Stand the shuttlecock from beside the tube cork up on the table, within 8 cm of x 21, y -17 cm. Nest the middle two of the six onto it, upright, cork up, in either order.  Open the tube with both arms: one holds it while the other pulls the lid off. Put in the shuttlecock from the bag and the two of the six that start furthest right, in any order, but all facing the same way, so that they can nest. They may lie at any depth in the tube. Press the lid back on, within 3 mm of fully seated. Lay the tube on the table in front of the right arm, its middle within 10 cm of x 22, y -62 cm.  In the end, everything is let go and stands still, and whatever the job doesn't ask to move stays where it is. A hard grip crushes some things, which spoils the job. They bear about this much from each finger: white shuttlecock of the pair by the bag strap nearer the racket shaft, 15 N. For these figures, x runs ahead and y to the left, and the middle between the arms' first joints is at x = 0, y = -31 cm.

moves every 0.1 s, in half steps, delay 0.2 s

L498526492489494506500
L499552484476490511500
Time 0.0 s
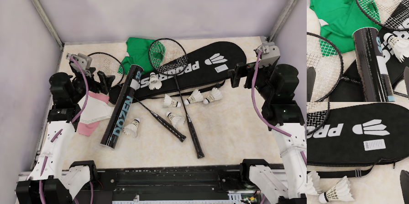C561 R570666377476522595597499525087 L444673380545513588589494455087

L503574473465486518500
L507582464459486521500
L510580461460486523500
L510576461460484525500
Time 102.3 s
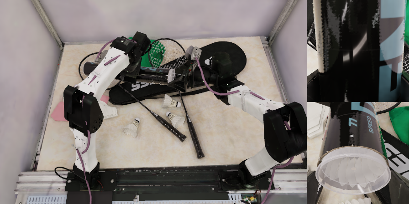C561 R507686381407518531533509594064 L465700394468588536520470593063

R486492493496498480490 L504500501
R481486496499498486490 L504500501
R477490499503496493490
R474494501
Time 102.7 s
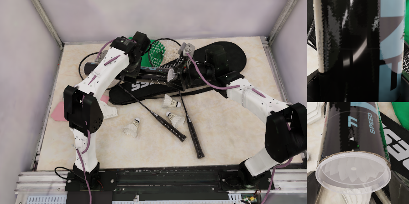C561 R506685381409529531535509593064 L465700394468588536520469593063

R474496501504496499490
R474496501506496501490 L506500499
R475494499507496503490 L510500498
R477492499507496503490 L510500498
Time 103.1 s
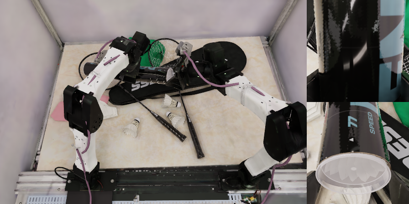C561 R505685382410532530535509593064 L464700395467587536520469593063

R477490499507496503490 L510500498
R477490499507496503490 L510500498
R477490499507496503490 L510500498
R479490498507496503490 L510498498
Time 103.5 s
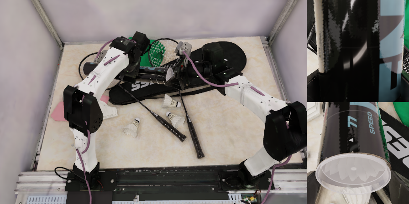C561 R505685382410532531535509593064 L464700395466587536520469593063

R481490498507496503490 L512498500
R483488497507494505490 L512498500
R483488497505494505490 L514498497
R483488497505494505490 L514498497
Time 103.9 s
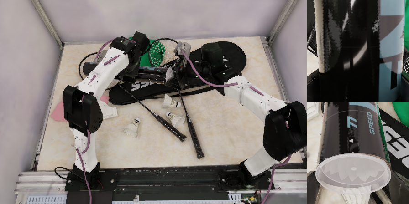C561 R504686382411533531536509593064 L464700395466587536520469593063

R483488497505494505490 L514498497
R483488497505494505490 L512498498
R485490497505494505490 L512498498
R485488497505494505490 L512498498
R485488497505494505490 L514498497
R485490497505494505490 L514498497
R485488497505494505490 L514498497
R485490497505494505490 L514498497
R485490497505496505490 L514498497
R485490497505496505490 L514498497
R487490497505496503490 L514498497
R487490497505496503490 L514498497
R487492497505496503490 L514498497
R489492496503496504490 L514498497
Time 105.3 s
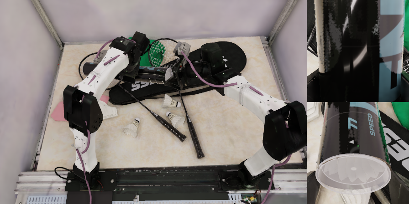C561 R504685382410532531535508593064 L464700395466587536520469593063

R491494498 L514498497
R493498497 L514498497
R496500499 L512498500
R496502499 L512498498
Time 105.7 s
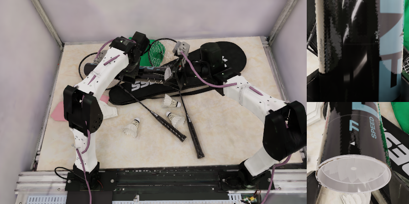C561 R503684382410531530534507594064 L464700395466587536520469593063

R496502499 L512498500
R496502499 L512498498
R496502499 L512498500
R496502499 L512498500
R496502499 L512498500
L512498500
L512498500
L512498500
R496502499500500500523 L512498500
R498502498500500500523 L512498500
R498502500500500500520 L508498500
R511502506 L474494512504494507490
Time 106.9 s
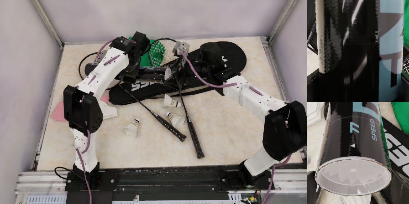C561 R501684381409530529532506595085 L469701393472589535521470593063

R518500508 L451492520504488511490
R516500507 L449492519505488513490
R513500503 L458496513505490513490
R523498495498500498500 L472502504501494514490
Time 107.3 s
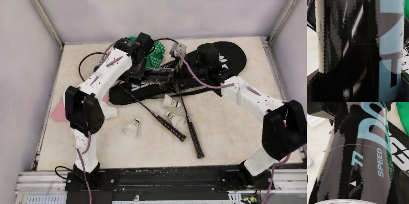C561 R500684381409530528531506595086 L470699394475590536521469593063

R533496483 L483504497500498510490
R554488473 L493506495499500506490
R568476461498498500500 L502506498
R578464461499502504500 L519506494502510502490
